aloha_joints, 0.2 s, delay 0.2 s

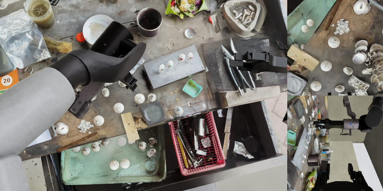R joints 6 53 -19 -70 -85 -65 -55, 403 -259 286, 37 93 0, 0 0 100, 41. L joints -95 5 126 -64 65 -61 -2, 459 29 189, 0 0 -100, 79 62 -1, 37. Camera 179 44 1116, 23 -6 -97, -26 -96 0
[-1.665, 0.083, 2.208, -1.122, 1.128, -1.064, -0.029, 0.52, 0.110, 0.927, -0.323, -1.226, -1.481, -1.136, -0.964, 0.58]

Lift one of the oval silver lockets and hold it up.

[-1.658, 0.078, 2.217, -1.116, 1.129, -1.048, -0.034, 0.42, 0.110, 0.927, -0.323, -1.226, -1.481, -1.136, -0.964, 0.57]
